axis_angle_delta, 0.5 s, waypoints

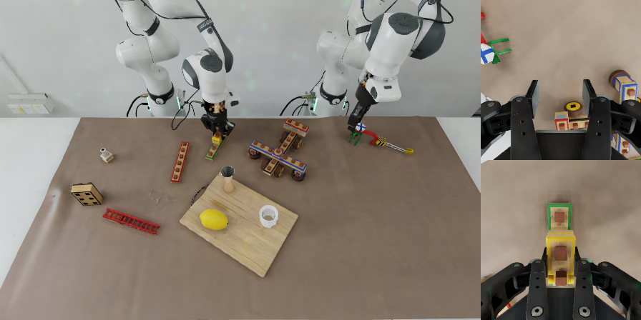R 298 -123 43, -2 1 -100, 40 92 0, 32. L 400 342 220, 0 0 -100, 77 -64 0, 49. Camera 1043 -50 897, -59 1 -81, 1 100 1

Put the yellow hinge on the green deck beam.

right position: -0.1 -0.3 1.0; rotation: -0.62 0.25 -0.74 0.3; gripper: 0.0
left position: 0.0 0.0 0.0; gripper: 5.0
